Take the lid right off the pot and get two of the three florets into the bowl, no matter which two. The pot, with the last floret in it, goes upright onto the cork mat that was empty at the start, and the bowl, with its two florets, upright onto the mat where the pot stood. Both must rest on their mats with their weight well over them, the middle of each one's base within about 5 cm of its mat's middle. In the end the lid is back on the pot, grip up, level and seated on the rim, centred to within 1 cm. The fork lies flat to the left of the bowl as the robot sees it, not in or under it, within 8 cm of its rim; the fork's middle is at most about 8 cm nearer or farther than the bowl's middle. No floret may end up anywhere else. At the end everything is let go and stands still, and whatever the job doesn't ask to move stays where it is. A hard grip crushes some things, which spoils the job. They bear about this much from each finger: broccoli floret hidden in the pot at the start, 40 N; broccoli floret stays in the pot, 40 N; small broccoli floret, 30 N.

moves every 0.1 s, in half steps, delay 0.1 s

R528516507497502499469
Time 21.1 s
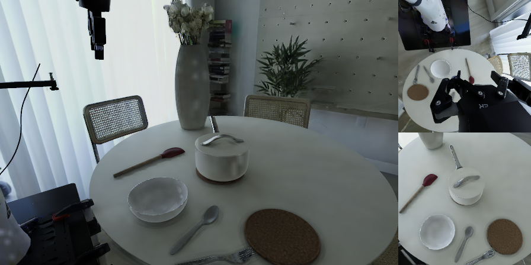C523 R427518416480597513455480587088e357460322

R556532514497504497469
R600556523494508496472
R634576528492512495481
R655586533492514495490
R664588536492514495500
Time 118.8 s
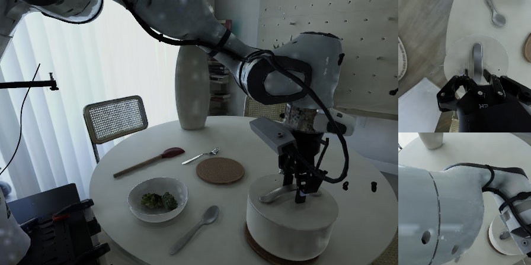C523 R554593359500600499482501598050e442483354

R494494502
R492494501
R494496500
R494496500
R494498500
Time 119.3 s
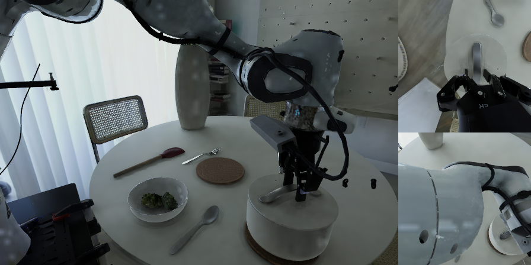C523 R554592360500600499483500599050e442483354

R494476500500500500484
R494452500500500500484
R476442509497498499487
R460442519495496498500
R414462540488492496500
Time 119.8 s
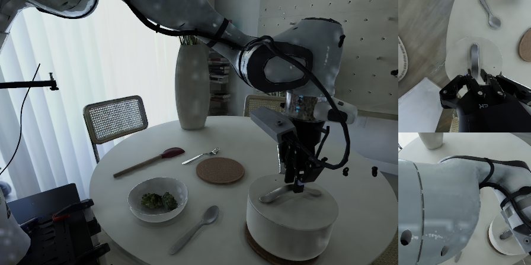C523 R553587361500600500483500599034e439480354

R376480558483488494500
R345500571479486490500
R329512579478484487500
R322518578478484487500
R321522576478484487500
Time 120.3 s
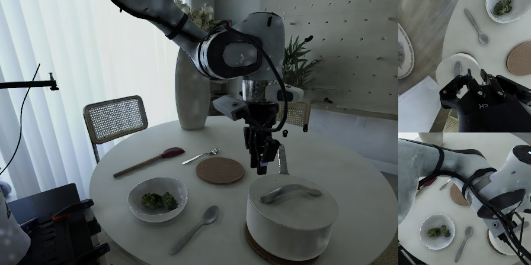C523 R532584374502599489477511597034e424468357

R324524572480484486500
R330526572480482486500
R336528575482482485500
R341528579483482487500
R344530580483482487500
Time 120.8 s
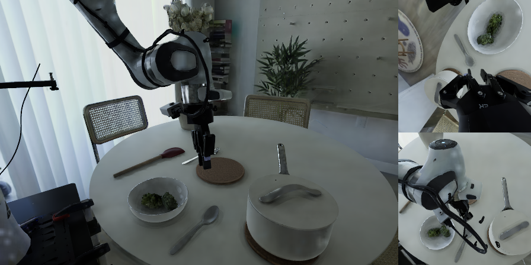C523 R499590388508596474470527591034e408460357

R348532581483484487500
R352538579481484488500
R353540577479484489500
R373540565479486490500
R393542558482486492500
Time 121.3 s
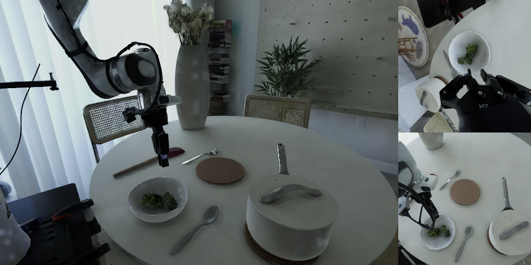C523 R467598404515592464463539584034e400458360

R438546535487490494500
R476554515490492495500
R510568492494494496500
R527582480497496497500
R530580483
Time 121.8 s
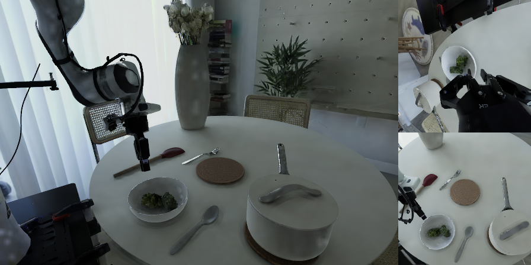C523 R455606406519588457461547579034e400460366

R531574485
R525552497
R520532508
R518518515504496499500
R517512517504496499500
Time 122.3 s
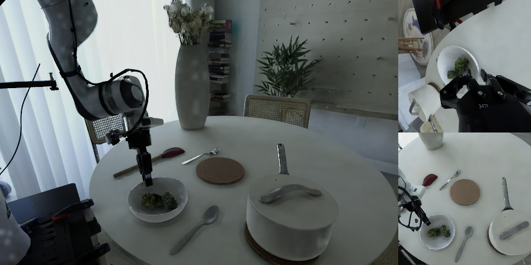C523 R457615402519588456462548579034e404463371

R517510517503496497500
R516510515
R510508511
R505508509
R502504506
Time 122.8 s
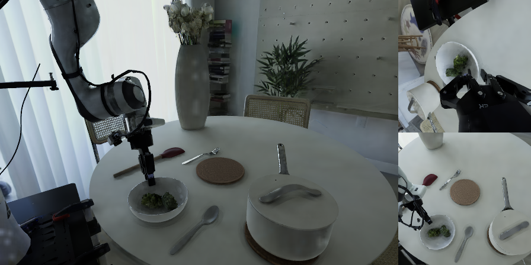C523 R459616403521588458461547579034e405464371

hold
hold
hold
R499496498
R499496496
R499496496
R499496496
R499496496
R499496496
R499496498
R499496498
R499496498
R499496498
R499496498
R499496496
R497498497
R497498497
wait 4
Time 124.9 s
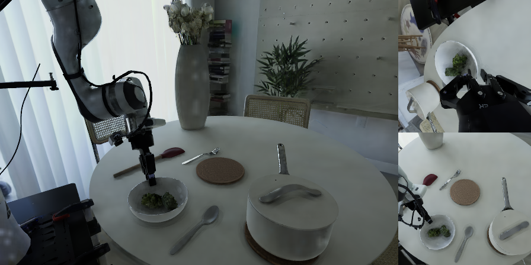C523 R459617404521588458461547579034e406464372

hold
hold
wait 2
R501500502500498500466
R501500502500500500466
R501500502500500500470
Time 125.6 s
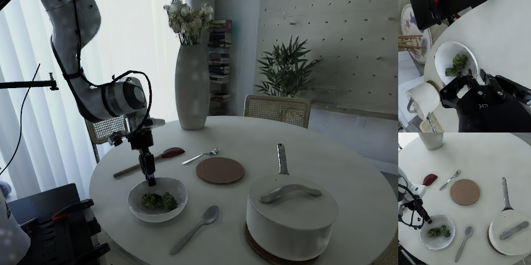C523 R459617404521588458461547579026e406464372

R501500502500500500478
R500500500500500500488
R502500499500500500491
R503500503500500500492
R503498503502500499492
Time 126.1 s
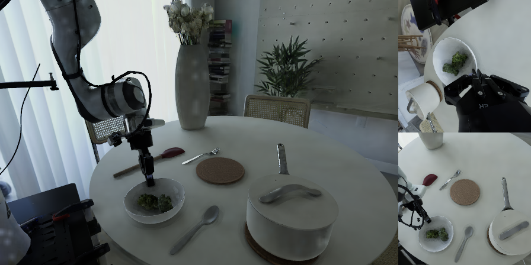C523 R458617403521588457461547579009e406464372

R503498503
R503498503
R503498503
R505498502
R504486501
R504472501
R504460501
R501452497
R497460492
R492472490
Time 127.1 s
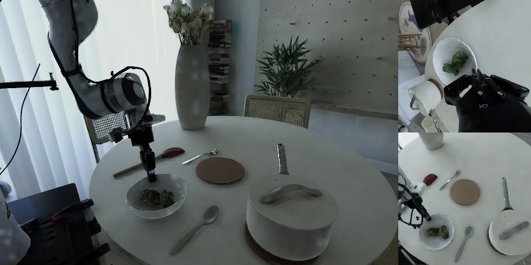C523 R460613405522589459462546580009e404463370

R489484487496498506492
R487492488496498506492
R488494490496500506492
R492496496
R497498499
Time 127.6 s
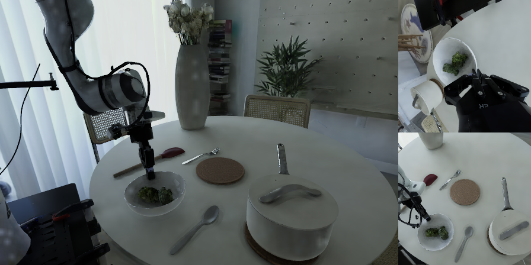C523 R459610404521588458461547579009e403462368

hold
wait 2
R523496522
R540492541
R567490567
R585492586
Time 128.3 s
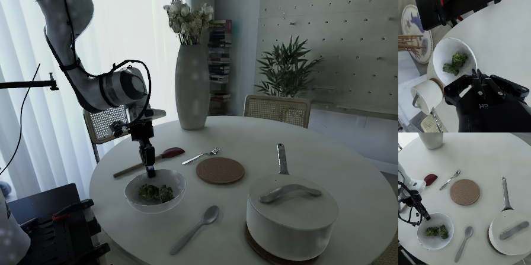C523 R460608406520589458460547579009e403462368

R597502597500500500492
R601510602
R601518604
R601522604
R602524605
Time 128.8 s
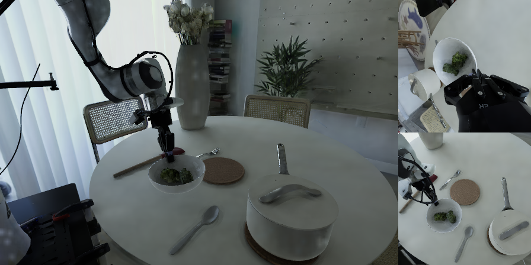C523 R475604421521589460460545580009e408467375

R604526605
R606528604498500501492
R607530606
R607534606
R607536606
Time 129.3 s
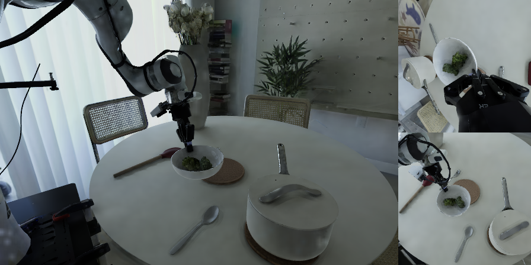C523 R491603438520589460460545580009e417477385

R606542604
R603548603
R588554585500500500492
R572558570
R551562545
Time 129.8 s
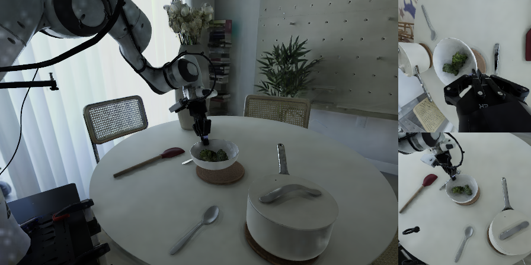C523 R506605453520590460460544580009e424492394

R534560528
R524558519
R517554513
R514544510
R513536508
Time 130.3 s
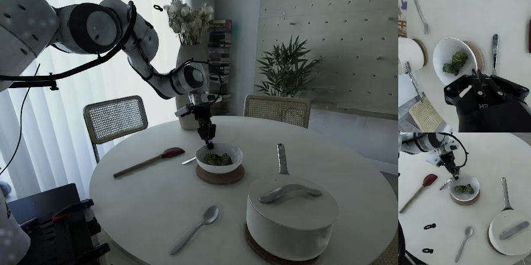C523 R509611457519590461459544580009e428501398

R513530508
R511526507
R511526507
R510524505
R510518503
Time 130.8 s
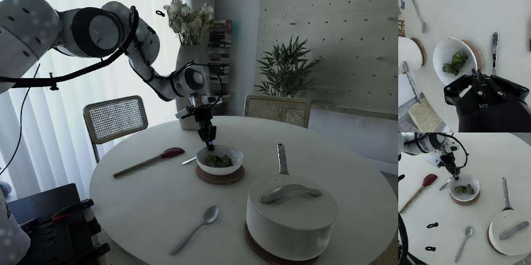C523 R510613457519590460459544580009e428503398

R507510502
R506506500
R504506499
R504506499
R504504499
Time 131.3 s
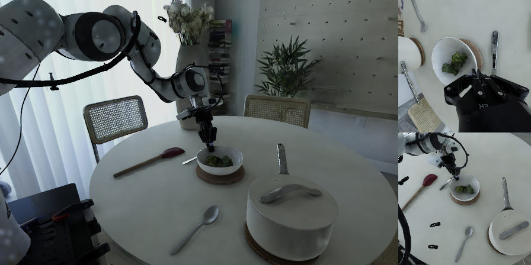C523 R510614458519590460459544580009e429505399

R504504499
R504504499
R504504499
R504504499
R504504499
R504504499
R504504499
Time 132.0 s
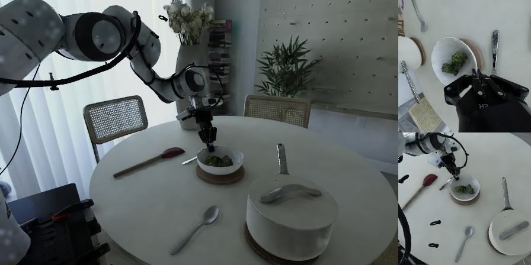C523 R510614458520589460460545580009e429505399

R504504499499500498524
R503504497499500498524
R501504497500500500522
R491502503501502502513
R488496507501502502505
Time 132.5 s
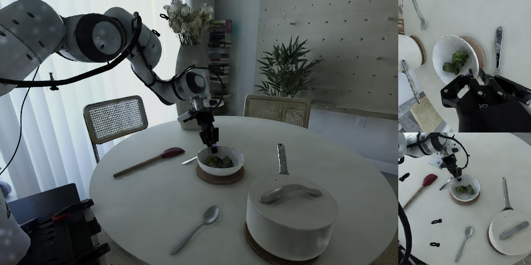C523 R512616457521589459460546579030e429505399

R488492507
R489492506
R490494502
R491494499
R492496496
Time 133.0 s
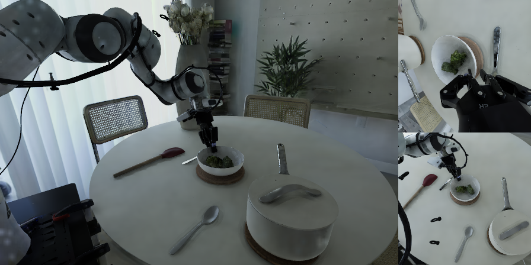C523 R512616458522589460460546580032e429506400

R494494496
R494494496
R490468508
R484444521
R478410527519498512500
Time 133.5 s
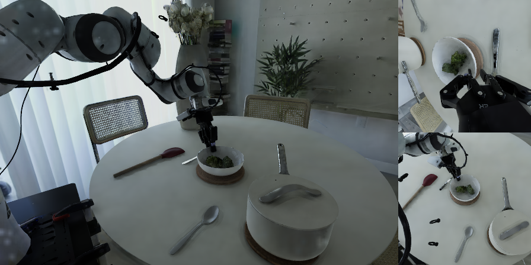C523 R511614458520589459461546580032e429504399

R472386527540498522500
R471374502553496530500
R476372475563496532500
R478396457555496529500
R475422456546494522500
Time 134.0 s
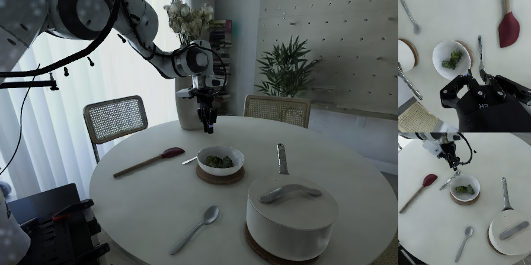C523 R508594464507598484458518589032e428491390

R475460466528494511500
R474490482517494505500
R478508493508494499500
R485514499506494498500
R493510498504496499500
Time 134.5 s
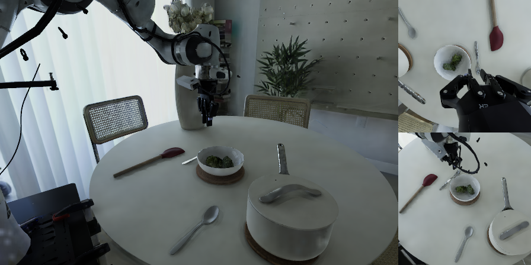C523 R505585459499600498457501590032e427480379

R499506496
R502502495
R501498496
R501498497
hold
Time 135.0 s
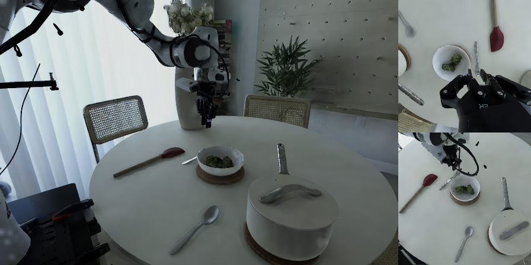C523 R505586459500600499456500590032e427479378

hold
hold
hold
hold
hold
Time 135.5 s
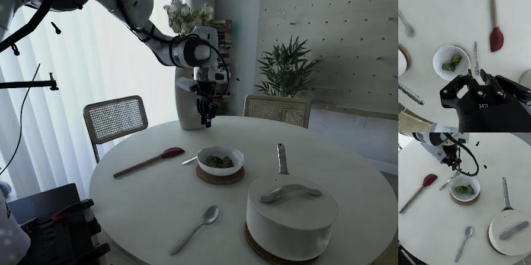C523 R505586459500600500456500590032e427479378

hold
hold
hold
hold
hold
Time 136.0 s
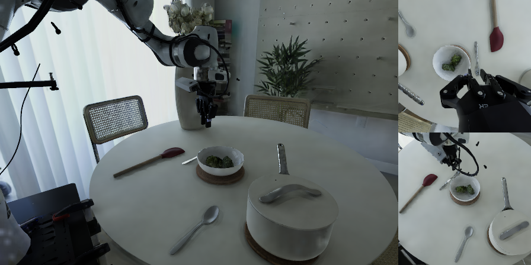C523 R505586459500600500456500590032e427479378

hold
hold
hold
hold
hold
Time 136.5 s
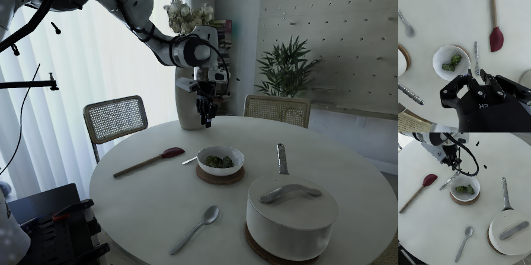C523 R505586459500600500456500590032e427479378

done
